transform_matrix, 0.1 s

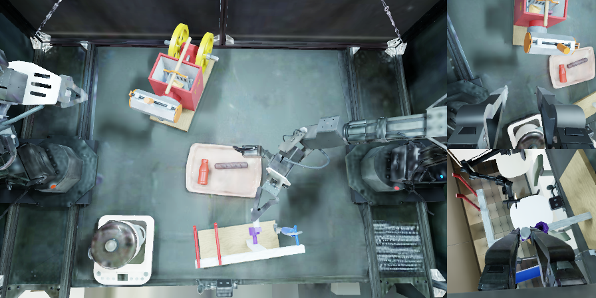R -129 -66 178, -79 59 -18, 4 -25 -97, 13. L 100 301 336, 12 -29 -95, -27 -93 25, 33. Camera -122 33 850, 22 -4 -97, -1 -100 4
right matrix: 0.613 0.038 -0.789 -0.129 0.771 -0.250 0.586 -0.066 -0.175 -0.968 -0.183 0.178; gripper: 0.013
left matrix: 0.956 -0.268 0.121 0.100 -0.224 -0.931 -0.287 0.301 0.189 0.248 -0.950 0.336; gripper: 0.033

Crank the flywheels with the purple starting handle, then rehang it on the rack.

right matrix: 0.615 0.032 -0.788 -0.118 0.768 -0.251 0.589 -0.061 -0.179 -0.967 -0.179 0.179; gripper: 0.000
left matrix: 0.956 -0.267 0.121 0.100 -0.224 -0.931 -0.289 0.301 0.190 0.249 -0.950 0.336; gripper: 0.034
